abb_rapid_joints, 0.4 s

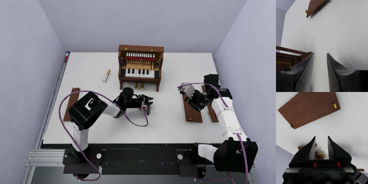R joints -3 69 58 -57 -20 -61, 251 -288 155, 35 31 -88, -85 50 -16, 28. L joints -42 113 46 49 39 59, 310 -73 83, 15 -96 -23, -69 6 -72, 22. Camera -159 19 971, 51 -1 -86, 1 -100 1
T_ROB_R: MoveAbsJ [-2.7,69.5,57.6,-57.3,-20.0,-60.6], vmax, fine, tool0;
T_ROB_R: g_MoveTo 28.2;
T_ROB_L: MoveAbsJ [-42.0,112.7,45.8,49.4,38.7,58.6], vmax, fine, tool0;
T_ROB_L: g_MoveTo 22.1;

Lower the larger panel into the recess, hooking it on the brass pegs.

T_ROB_R: MoveAbsJ [-0.7,75.4,53.1,-61.6,-16.2,-79.9], vmax, fine, tool0;
T_ROB_L: MoveAbsJ [-40.1,120.2,49.1,53.9,61.4,47.4], vmax, fine, tool0;
T_ROB_L: g_MoveTo 21.6;
